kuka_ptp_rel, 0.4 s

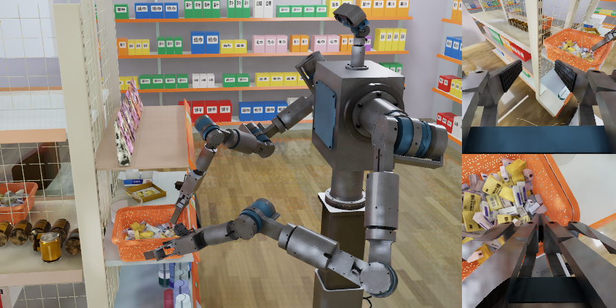R joints 145 -97 -123 -66 2 101 55, 557 -153 55, 41 -18 -90, -42 -91 -1, 0. L joints -101 -57 124 -111 -41 39 8, 602 211 148, 61 -61 -50, -71 -71 0, 62. Torso joints 267. Base. Camera 524 1461 886, -10 -93 -34, -99 10 0

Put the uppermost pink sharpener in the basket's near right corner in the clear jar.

R: PTP_REL {A1 0.58, A2 3.95, A3 -2.90, A4 -4.95, A5 7.16, A6 1.26, A7 -17.05}
R: GRIP(29.9)
L: GRIP(62.0)
